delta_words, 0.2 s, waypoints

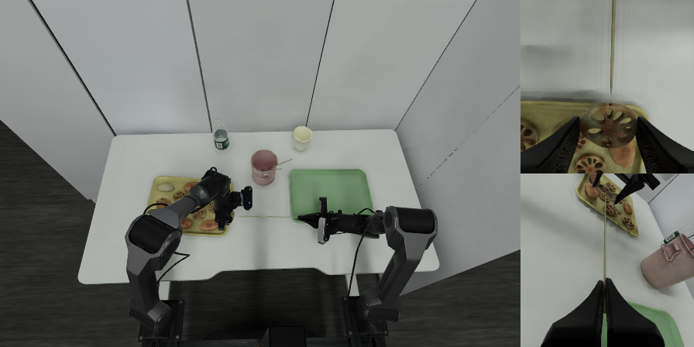R 157 967 393, -87 39 29, 0 -59 80, 1. L -97 971 405, 5 100 -2, -3 -2 -100, 56. Camera 1034, 1 86 50, 100 -2 0

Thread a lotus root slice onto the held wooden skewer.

R right 0 tipaway 0 close 1 L right 5 near 1 tipaway 0 close 2
